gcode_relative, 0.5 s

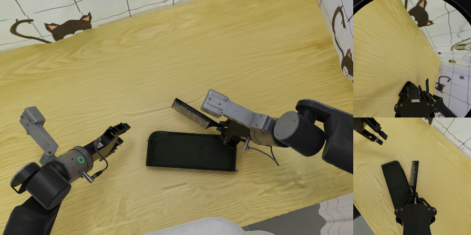R 321 -167 82, 37 34 -86, 73 -68 4, 7. L 366 65 101, 37 -59 -72, 37 -62 69, 37. Camera 110 9 1078, 26 -8 -96, -29 -96 0

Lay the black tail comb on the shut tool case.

T1 G91 G1 X-20.3 Y23.9 Z-7.9 A-0.4 B-0.7 C8.6 S0.0
T2 G91 G1 X0.0 Y0.0 Z0.0 A0.0 B0.0 C0.0 S37.6
